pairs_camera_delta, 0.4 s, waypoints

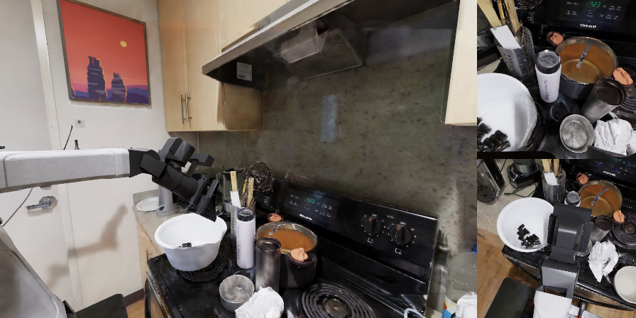R -101 168 574, 55 52 65, 73 7 -68, 74. Camera 530, -1 -99 -14

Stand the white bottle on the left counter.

position x=+79 y=+39 z=+111 rotation rx=+10.1 ry=-0.6 rz=-8.0
